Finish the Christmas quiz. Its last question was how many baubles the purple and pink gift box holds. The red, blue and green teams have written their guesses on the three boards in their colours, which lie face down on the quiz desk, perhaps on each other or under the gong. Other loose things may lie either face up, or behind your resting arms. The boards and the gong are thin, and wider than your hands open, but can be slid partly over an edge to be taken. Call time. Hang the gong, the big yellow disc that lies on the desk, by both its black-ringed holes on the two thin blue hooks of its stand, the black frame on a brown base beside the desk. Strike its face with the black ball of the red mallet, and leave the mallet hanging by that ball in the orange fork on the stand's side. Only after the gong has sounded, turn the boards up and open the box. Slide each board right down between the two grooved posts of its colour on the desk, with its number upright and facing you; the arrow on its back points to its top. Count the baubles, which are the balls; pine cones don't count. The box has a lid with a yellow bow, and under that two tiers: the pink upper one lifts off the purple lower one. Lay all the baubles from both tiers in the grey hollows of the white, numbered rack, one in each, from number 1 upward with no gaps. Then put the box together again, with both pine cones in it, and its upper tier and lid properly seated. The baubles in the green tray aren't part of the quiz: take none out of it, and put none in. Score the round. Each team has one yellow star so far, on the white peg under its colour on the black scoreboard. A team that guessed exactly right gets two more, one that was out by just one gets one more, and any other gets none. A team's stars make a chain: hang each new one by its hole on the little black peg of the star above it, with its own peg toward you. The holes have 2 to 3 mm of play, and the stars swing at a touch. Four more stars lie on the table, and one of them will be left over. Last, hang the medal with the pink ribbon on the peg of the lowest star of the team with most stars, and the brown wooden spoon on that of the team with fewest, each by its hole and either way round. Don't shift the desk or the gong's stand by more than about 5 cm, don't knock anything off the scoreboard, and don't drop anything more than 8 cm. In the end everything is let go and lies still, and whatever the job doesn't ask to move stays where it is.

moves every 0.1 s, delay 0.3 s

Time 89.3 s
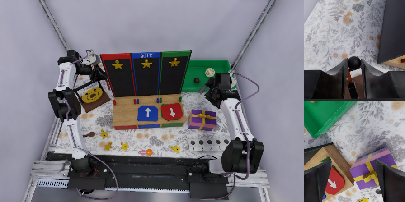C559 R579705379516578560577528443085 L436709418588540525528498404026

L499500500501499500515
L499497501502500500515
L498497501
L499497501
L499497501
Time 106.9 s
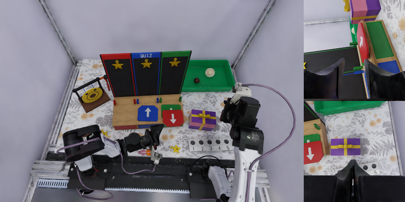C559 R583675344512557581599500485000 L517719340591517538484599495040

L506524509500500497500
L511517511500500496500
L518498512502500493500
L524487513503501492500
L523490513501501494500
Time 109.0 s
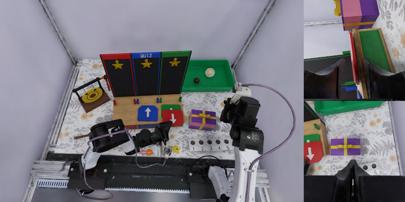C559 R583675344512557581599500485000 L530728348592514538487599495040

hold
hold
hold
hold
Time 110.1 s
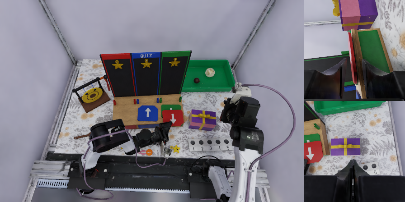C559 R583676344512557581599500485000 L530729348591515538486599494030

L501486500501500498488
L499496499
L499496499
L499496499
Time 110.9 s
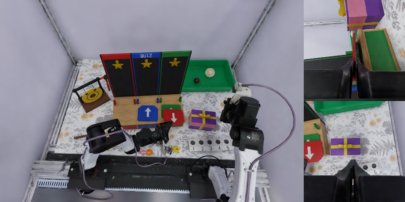C559 R583676344512557581599500485000 L531725349592514538487599494005

L481453508491499497496
L471457513484498497496
L458462518475498496496
L451467519469499496496
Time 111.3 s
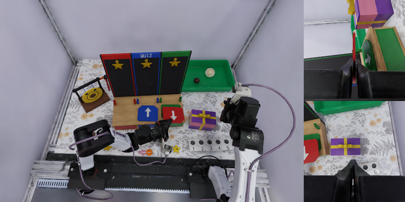C559 R583676344512557581599500485000 L529715348591515538487599492005

L450474517465500496496
L451478514463502496496
L453485510461503497496
L453489508460505497496
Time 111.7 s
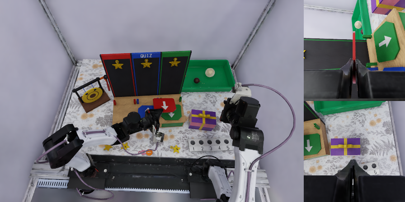C559 R583676344512557581599500485000 L515699357590517540494596472005

L453492506459505496496
L453492505459505495496
L454494503459506494496
L455494502459506493496
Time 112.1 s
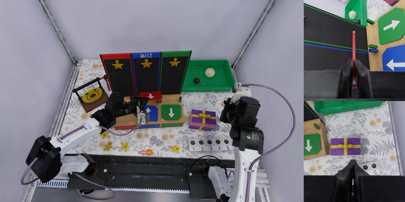C559 R583676344512557581599500485000 L497689367589525538501582442005

L456500503459507493496
L456506503457507493496
L459510501459507492496
L461511499461507492496
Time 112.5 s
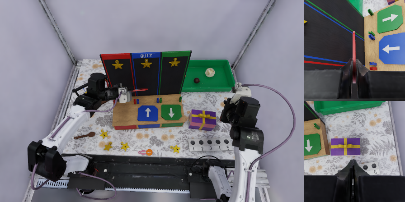C559 R583676344512557581599500485000 L479682375589532532508558419005

L475519494469507492496
L486523491475508492496
L499526488483508493496
L505521492489507493496
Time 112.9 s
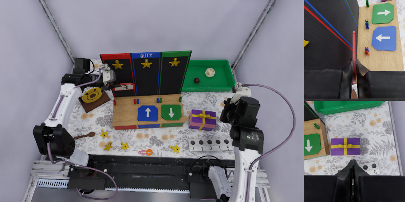C559 R583676344512557581599500485000 L461682384590539521512523403005

L508512495495506493496
L508505497498505494496
L508503497498504494496
L507503497498504494496
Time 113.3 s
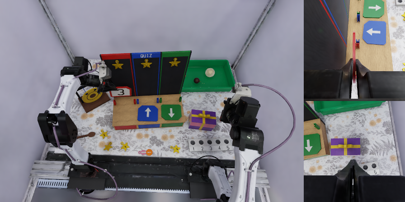C559 R583676344512557581599500485000 L459689382591541513510509401005

L507503497498504494496
L507503497498504494496
L506504498498503495496
L505503498498502496496
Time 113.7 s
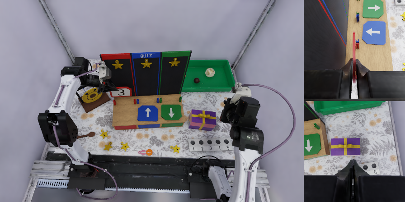C559 R583676344512557581599500485000 L459689382591540512509509401005

L503501498
L502501498
L500502499
L500503499
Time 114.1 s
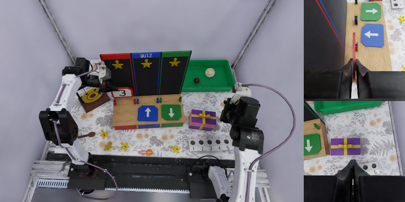C559 R583676344512557581599500485000 L460689382593536509507507401005

L499503500
L500502500
hold
hold
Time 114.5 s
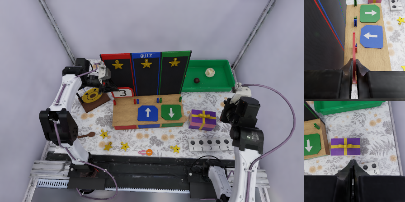C559 R583676344512557581599500485000 L460689381593535509507507400005

hold
L499506501
L499511501
L499516501
L500517502
L500515504
L499514504
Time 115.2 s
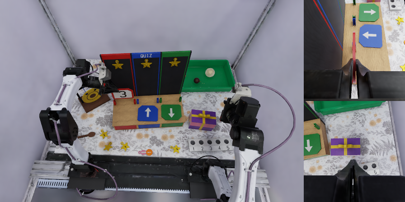C559 R583676344512557581599500485000 L460692381593535508507504400005

L499508505503500501496
L499503505503500501496
L500499505503500501496
L499498505503500501496
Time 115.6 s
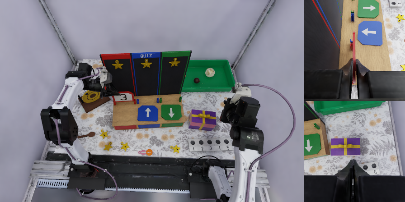C559 R583676344512557581599500485000 L460697380593535507507503400005

L499498504503500501496
L499498504
L499498503
L499498503
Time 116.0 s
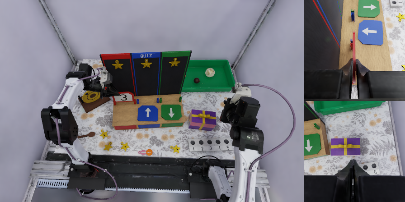C559 R583676344512557581599500485000 L460698380593535507507503400005

L499499503
L500498502
L500498502
L499498501
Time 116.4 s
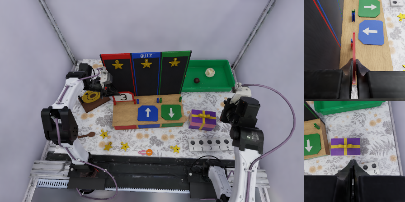C559 R583676344512557581599500485000 L460698381593535507507504400005

hold
hold
hold
hold
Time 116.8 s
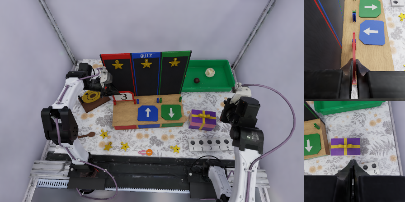C559 R583676344512557581599500485000 L460697381593535508506505400005

hold
L499505499
L499509499
L499512499
L499516498500501500496
L499516498
L499514497
L499511498
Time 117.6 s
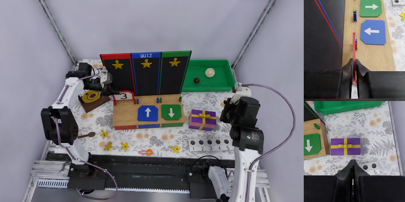C559 R583676344512557581599500485000 L460698382593535508506507400005

L499510498
L499509498
L499509498
L499508498
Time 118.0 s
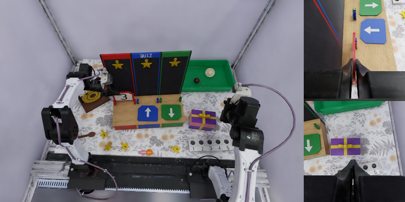C559 R583676344512557581599500485000 L460699382593535508505507400005

L499505499
L499502499
hold
hold
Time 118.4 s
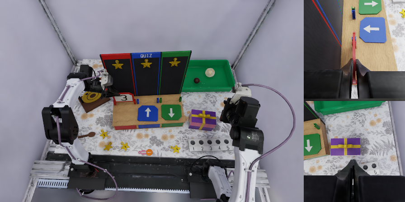C559 R583676344512557581599500485000 L460701381593535507505507400005

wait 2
L500506500
L500512501498499499496
L500517501
L500519502497500499496
L500514502
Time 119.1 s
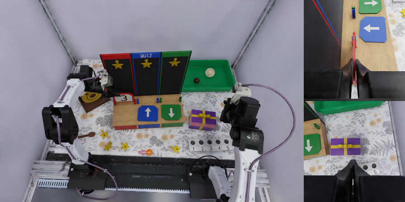C559 R583676344512557581599500485000 L460702381593535507505507400005

L501508501
L501502499
hold
hold
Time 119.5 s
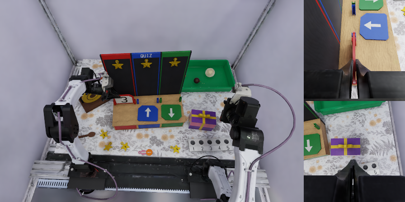C559 R583676344512557581599500485000 L460707382593535507506504400005

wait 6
L501499499501500500524
L501499499501500500524
L501499500501500500522
L500495502
L500494503
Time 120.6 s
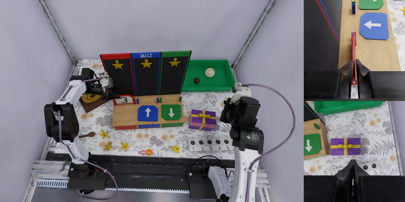C559 R583676344512557581599500485000 L460708381594535506506503400016

L500494503
L500495502
L500495502
L500496502
L500497502
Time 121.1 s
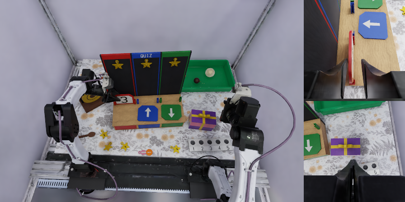C559 R583676344512557581599500485000 L460709381594535506506503400028

L500498502
L500498502
hold
hold
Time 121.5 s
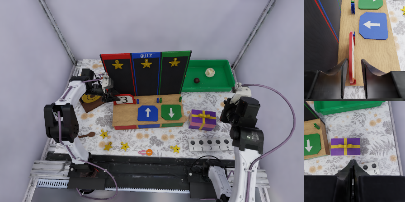C559 R583676344512557581599500485000 L460708381594535507506504400028

hold
hold
R492506506499493497500 L500490499
R483513512499487495500 L500480498
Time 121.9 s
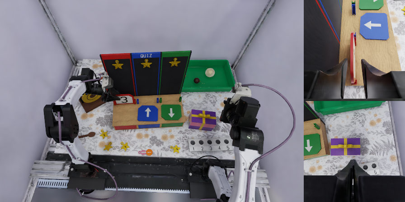C559 R583676344512557581599500485000 L460707382594535507506505400028

R469523521498476490500 L500467497
R460532530498468486500 L500460493
R455534537499462483500 L500463487497500500500
R453533540501460482500 L501469482495500500500
R452530541503458483500 L501483468494500500500
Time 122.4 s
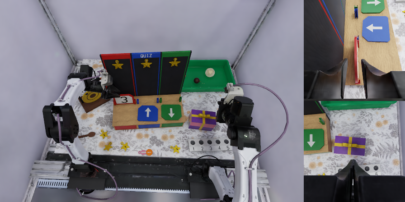C559 R577680346503560580600496500000 L460701383594534508506508401028

R450529541504457483500 L501492458494500500500
R449528540504456484500 L496497457494495500500
R446528540504455485500 L492500461493490501500
R446530539503454485500 L481500472491480501500
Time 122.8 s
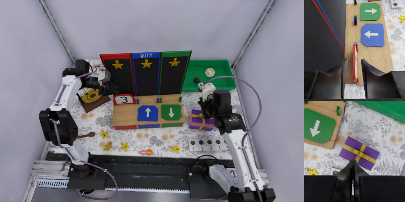C559 R564694357484568572591482537000 L460690380594534509506510401028

R445527539504453486500 L471500483490470503500
R444520540505453487500 L463501489489462504500
R443518541506452488500 L460500492488457504500
R448517535505456490500 L457499495488454503500
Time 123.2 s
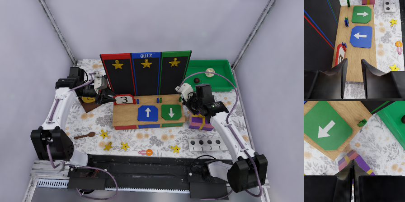C559 R550708368468576556564474572000 L457686367593534516515507401028

R454517529503460491500 L455501496487452503500
R466512519502468493500 L453503497486451502500
R474508511501475495500 L451505496485450502500
R484503501500483497500 L449507495485449502500
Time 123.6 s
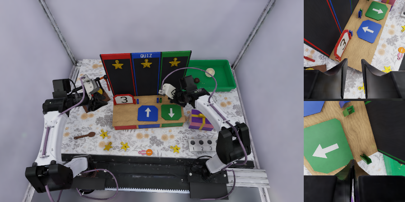C559 R535717380459582540526468591000 L447681360580538547549504413028

R491500496499489499500 L447508493485448502500
R494499494498493501500 L446507490485448502500
R495498495498495502500 L445503488486447502500
R495498496498496502500 L448499489488451503500
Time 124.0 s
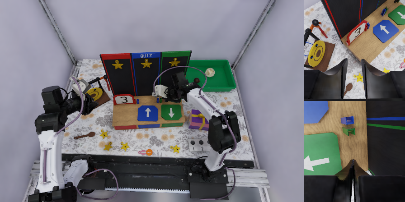C559 R528720386457584533504465594000 L436677357553544573580501441028

R495498496498496502500 L452498490490456503500
R496498496498497502500 L460501493492464503500
R497500497498498501500 L466503495493470503500
R499501498 L476503499495479502500
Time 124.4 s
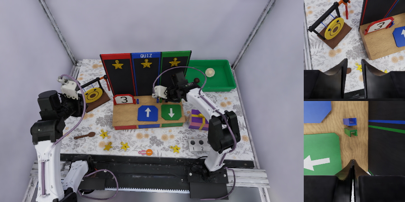C559 R528720386456584532501465594000 L424676353518553583598498480028

L482503501497485502500
L486501503499490502500
L489501505499493502500
L490501506500494502500
